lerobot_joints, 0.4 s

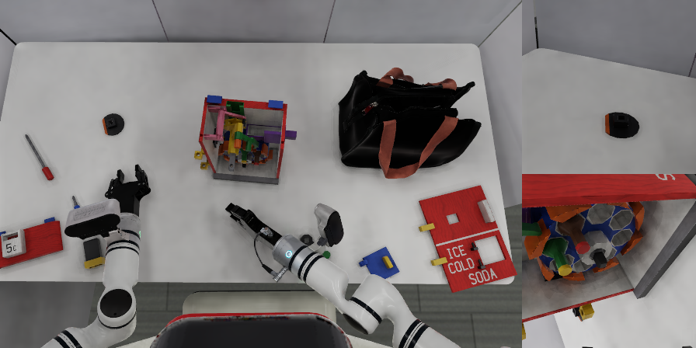R joints -4 113 -148 -79 17 -3 93, 274 45 56, 55 70 -45, -38 -27 -88, 23. L joints 9 -108 145 83 -117 48 64, 363 279 49, 85 18 -50, 26 -96 9, 34. Camera 147 -11 866, 25 0 -97, -1 -100 0
{"right_j1.pos": -4.4, "right_j2.pos": 113.1, "right_j3.pos": -148.3, "right_j4.pos": -78.8, "right_j5.pos": 16.6, "right_j6.pos": -3.5, "right_j7.pos": 93.0, "right_grip.pos": 39, "left_j1.pos": 8.5, "left_j2.pos": -107.6, "left_j3.pos": 145.0, "left_j4.pos": 83.1, "left_j5.pos": -117.2, "left_j6.pos": 48.2, "left_j7.pos": 64.5, "left_grip.pos": 58}

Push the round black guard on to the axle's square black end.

{"right_j1.pos": -4.4, "right_j2.pos": 113.1, "right_j3.pos": -148.3, "right_j4.pos": -78.8, "right_j5.pos": 16.6, "right_j6.pos": -3.5, "right_j7.pos": 93.0, "right_grip.pos": 40, "left_j1.pos": 5.6, "left_j2.pos": -108.5, "left_j3.pos": 142.8, "left_j4.pos": 79.3, "left_j5.pos": -119.0, "left_j6.pos": 48.5, "left_j7.pos": 65.6, "left_grip.pos": 59}
